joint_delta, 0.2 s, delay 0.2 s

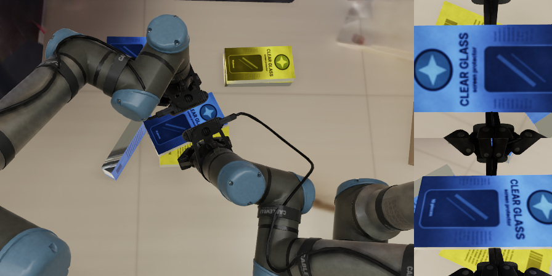R joints -9 -80 -144 -26 65 50, 307 -45 122, 49 23 -84, 43 -90 0, 0. L joints -117 -104 -104 -64 86 127, 407 4 131, -8 -4 -100, -43 90 0, 0. Camera 1 -1 1236, 28 -6 -96, -1 -100 6

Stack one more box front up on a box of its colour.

R439456632416498499500 L545489598404500604499
